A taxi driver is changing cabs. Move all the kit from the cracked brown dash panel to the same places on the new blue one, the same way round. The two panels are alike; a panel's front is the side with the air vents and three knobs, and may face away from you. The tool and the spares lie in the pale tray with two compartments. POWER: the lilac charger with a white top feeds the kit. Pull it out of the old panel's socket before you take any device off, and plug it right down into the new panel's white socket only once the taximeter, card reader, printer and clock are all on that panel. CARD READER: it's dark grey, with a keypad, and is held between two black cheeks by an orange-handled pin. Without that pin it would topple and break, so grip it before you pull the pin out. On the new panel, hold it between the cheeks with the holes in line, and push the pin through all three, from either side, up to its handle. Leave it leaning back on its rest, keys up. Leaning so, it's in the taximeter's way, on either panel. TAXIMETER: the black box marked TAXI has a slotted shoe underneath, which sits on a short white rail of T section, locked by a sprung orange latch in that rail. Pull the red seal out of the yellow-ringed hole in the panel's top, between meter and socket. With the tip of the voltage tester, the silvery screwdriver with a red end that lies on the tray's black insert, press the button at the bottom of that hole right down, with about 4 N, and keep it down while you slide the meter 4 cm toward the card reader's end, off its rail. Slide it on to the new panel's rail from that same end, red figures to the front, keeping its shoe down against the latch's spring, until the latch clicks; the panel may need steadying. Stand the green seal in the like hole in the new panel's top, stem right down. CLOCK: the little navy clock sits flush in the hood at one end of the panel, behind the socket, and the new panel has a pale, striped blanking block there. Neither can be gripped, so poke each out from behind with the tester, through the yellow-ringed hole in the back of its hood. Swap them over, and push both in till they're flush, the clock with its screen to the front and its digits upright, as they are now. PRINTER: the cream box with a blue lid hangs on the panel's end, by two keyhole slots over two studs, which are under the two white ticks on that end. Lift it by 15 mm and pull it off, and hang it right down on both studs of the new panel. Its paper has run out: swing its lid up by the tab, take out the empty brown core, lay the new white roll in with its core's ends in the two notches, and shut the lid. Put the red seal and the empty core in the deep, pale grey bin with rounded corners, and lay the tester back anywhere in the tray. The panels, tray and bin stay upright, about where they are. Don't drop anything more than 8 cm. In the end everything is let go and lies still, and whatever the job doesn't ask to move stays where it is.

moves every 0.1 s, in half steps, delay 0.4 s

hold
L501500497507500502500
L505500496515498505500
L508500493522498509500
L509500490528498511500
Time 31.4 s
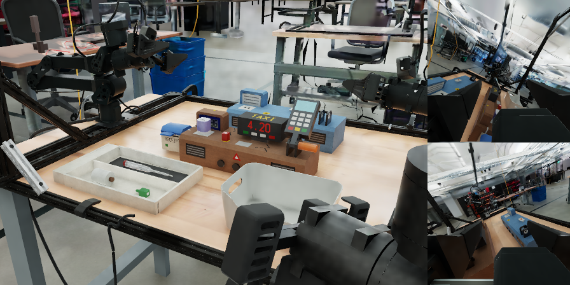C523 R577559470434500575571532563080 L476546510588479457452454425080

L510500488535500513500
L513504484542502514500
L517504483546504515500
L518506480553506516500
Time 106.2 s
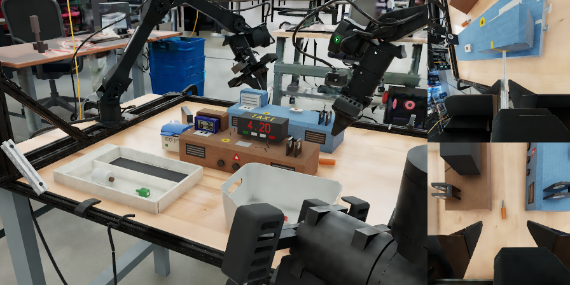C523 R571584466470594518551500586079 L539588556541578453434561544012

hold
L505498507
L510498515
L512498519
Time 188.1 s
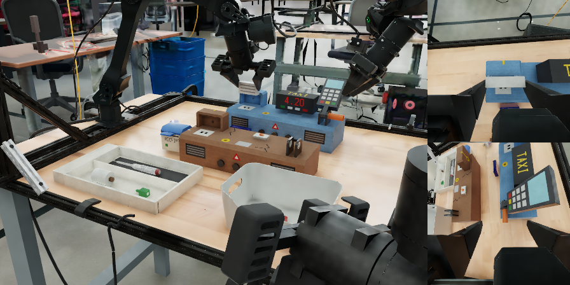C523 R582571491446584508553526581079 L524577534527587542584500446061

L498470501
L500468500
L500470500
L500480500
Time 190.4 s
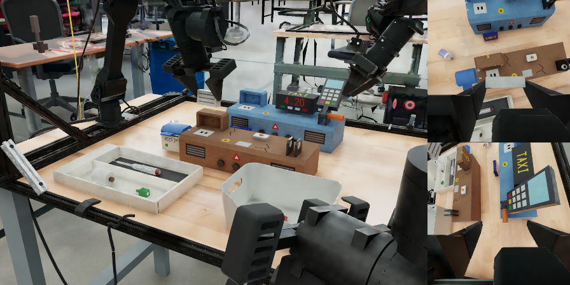C523 R582571491446584508553526581079 L494568474528593524574494433061

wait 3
L502520510506492500490
L507564536518476496490
L507596557527464492490
L503584554522468492490
L501540525511486496490
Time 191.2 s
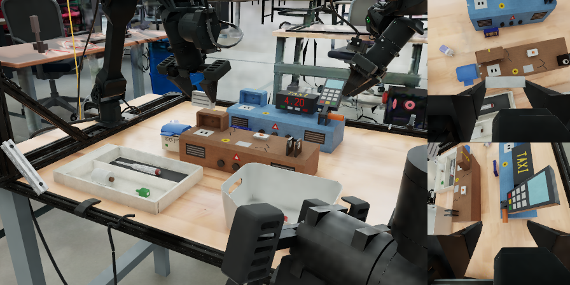C523 R582571491446584508553526581079 L492568473528593524574495433061

L501508504
hold
hold
hold
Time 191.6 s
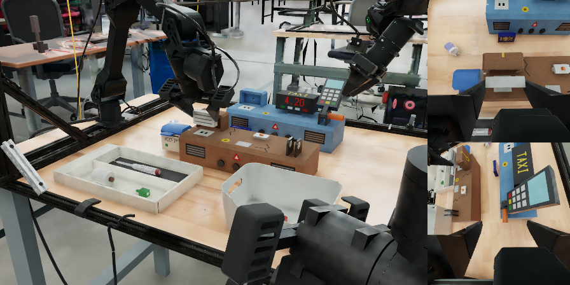C523 R582571491446584508553526581079 L493583482526587542586499449061

hold
L504510505
L506520511
L506518511
L502510506
L501506504
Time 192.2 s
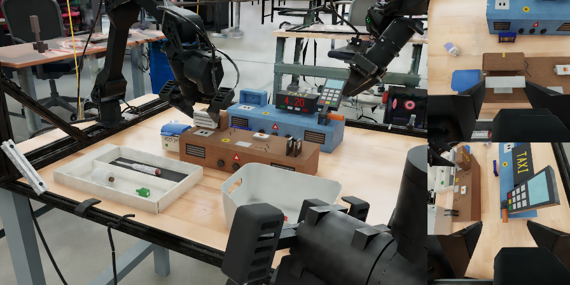C523 R582571491446584508553526581079 L493584482526587543586500449061

L501504502
L501504502
L503502503
L504502505
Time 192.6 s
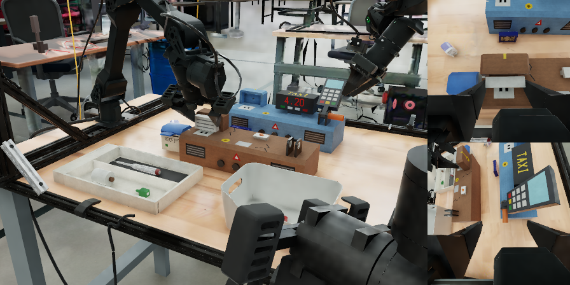C523 R582571491446584508553526581079 L494587484525587543586500449061

L504500505
L502500506
L501500504502500499520
L501500502502500499520
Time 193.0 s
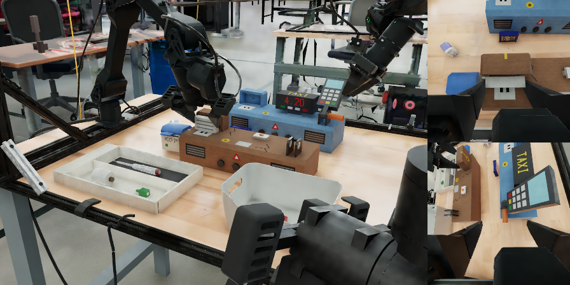C523 R582571491446584508553526581079 L494587485525587543586500449061

L500498500500500500518
hold
hold
hold
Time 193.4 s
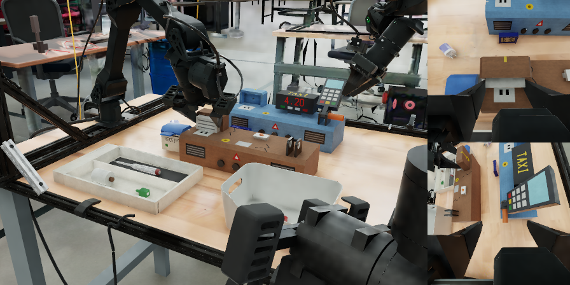C523 R582571491446584508553526581079 L495587485526587543586500449069

hold
L494502489
L490504478
L486504473
L492502484
L499500496500500500460
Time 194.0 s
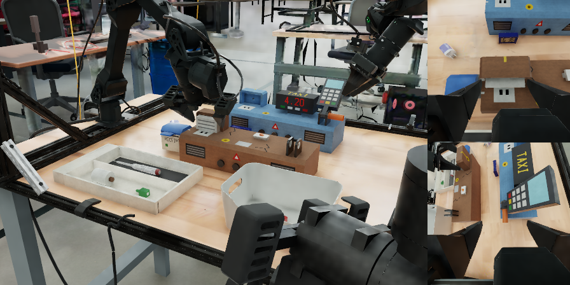C523 R582571491446584508553526581079 L495587485526587543586500448079

L501502502502500499460
L498502501502500499469
L498500501500500500489
hold
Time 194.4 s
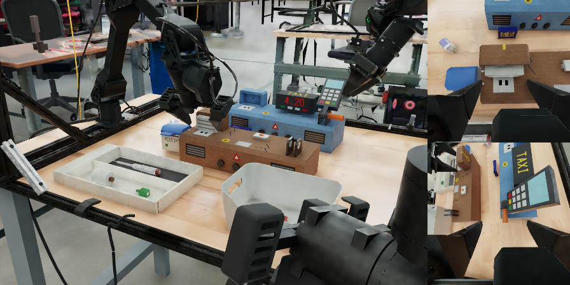C523 R582571491446584508553526581079 L492588481526587543586500448073

hold
hold
hold
L504500505
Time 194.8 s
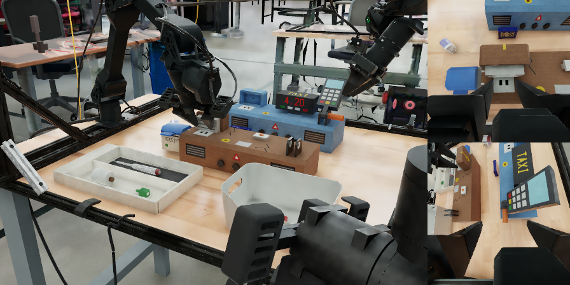C523 R582571491446584508553526581079 L492588481526586543586500448037

L508500510
L508500514
L507500512
L507500512
L507500512
L507500512
L508500514
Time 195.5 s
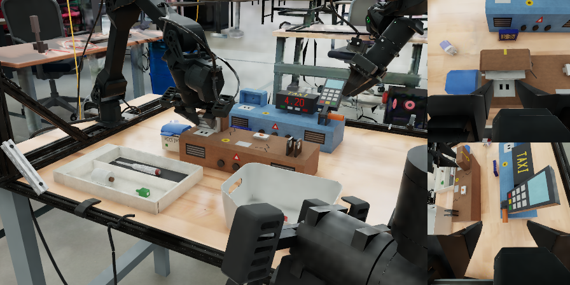C523 R582571491446584508553526581079 L493588483526586543586500449037

L505500507
hold
L496490495
L494482489
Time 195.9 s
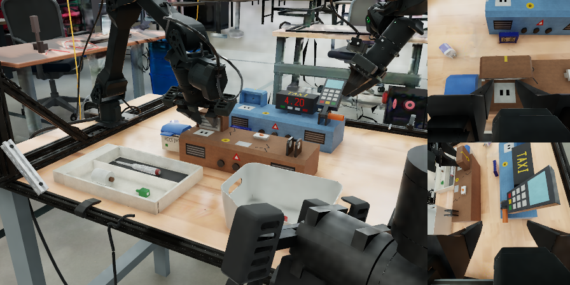C523 R582571491446584508553526581079 L495588486526587543586500448037

L494482489
L494482489500500500540
L494478489500500500540
L491474488500500500530
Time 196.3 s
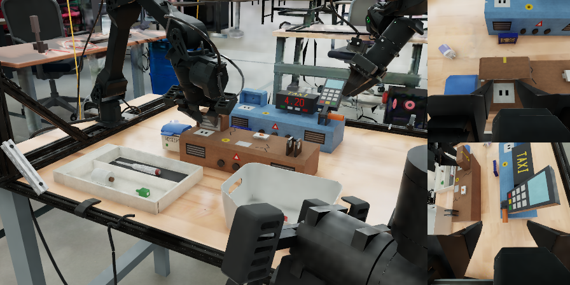C523 R582571491446584508553526581079 L495587485526587543586500448037

L491478488500500500511
L495486493
L499496496
hold
